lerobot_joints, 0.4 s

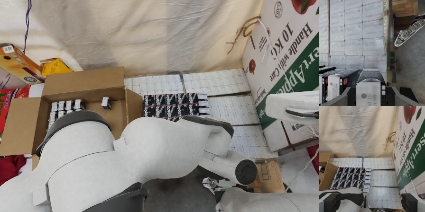R joints 2 -77 5 -149 2 105 50, 237 -271 560, 55 0 -83, 0 -100 0, 78. L joints -45 32 -26 -120 55 145 23, 202 -234 74, 29 -1 -96, -96 5 -29, 32. Camera 111 12 859, 40 -3 -91, -9 -100 0
{"right_j1.pos": 2.2, "right_j2.pos": -77.2, "right_j3.pos": 4.7, "right_j4.pos": -148.9, "right_j5.pos": 2.3, "right_j6.pos": 105.4, "right_j7.pos": 49.6, "right_grip.pos": 100, "left_j1.pos": -45.3, "left_j2.pos": 32.4, "left_j3.pos": -25.5, "left_j4.pos": -120.2, "left_j5.pos": 55.4, "left_j6.pos": 144.6, "left_j7.pos": 23.4, "left_grip.pos": 41}

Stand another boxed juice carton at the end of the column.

{"right_j1.pos": 2.2, "right_j2.pos": -77.2, "right_j3.pos": 4.7, "right_j4.pos": -148.8, "right_j5.pos": 2.3, "right_j6.pos": 105.4, "right_j7.pos": 49.6, "right_grip.pos": 100, "left_j1.pos": -44.8, "left_j2.pos": 32.5, "left_j3.pos": -24.7, "left_j4.pos": -121.0, "left_j5.pos": 56.4, "left_j6.pos": 145.7, "left_j7.pos": 23.3, "left_grip.pos": 37}
